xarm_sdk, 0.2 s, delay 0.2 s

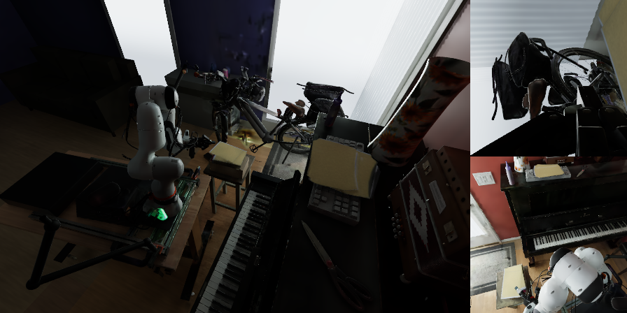R 504 -104 140, 47 -86 -19, -9 17 -98, 0. Camera -556 -518 1102, 69 17 -70, 23 -97 0
arm.set_servo_cartesian([503.7, -104.0, 140.2, -100.9, 0.0, -151.6])
arm.set_gripper_position(0)

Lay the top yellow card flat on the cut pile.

arm.set_servo_cartesian([507.2, -85.0, 121.0, -111.3, 0.3, -152.4])
arm.set_gripper_position(384)
